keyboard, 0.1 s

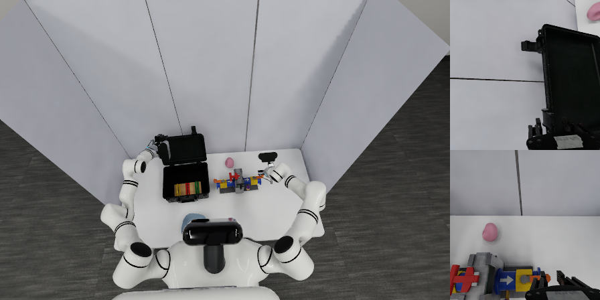R 206 1205 656, -5 86 50, 99 0 11, 25. L -366 1041 771, 9 55 83, 7 83 -55, 43. Camera 1376, -1 83 56, 100 2 0

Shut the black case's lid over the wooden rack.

L> d1 f4 w5 q1
